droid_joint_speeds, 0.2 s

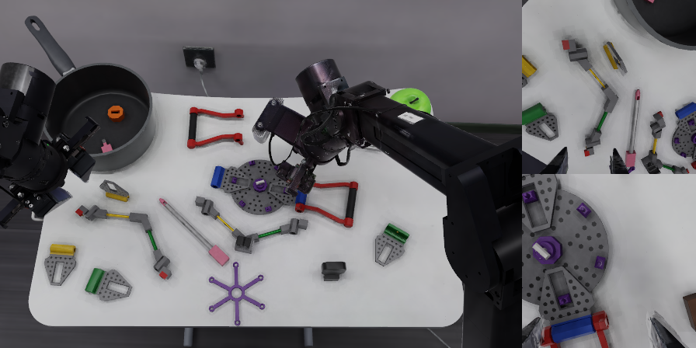R joints 25 121 85 -38 -10 -36, 401 -89 70, 15 27 -95, 88 -47 0, 66. L joints -10 85 68 -58 2 -59, 306 241 179, 19 -9 -98, 73 -65 20, 25. Camera 19 -13 841, 42 -2 -91, 0 -100 2

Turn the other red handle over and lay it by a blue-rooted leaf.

[-0.09, -0.09, -0.13, 0.50, -0.36, 0.37, 0.24, -0.06, 0.32, 0.34, -0.05, 0.05, 0.64, 0.71]
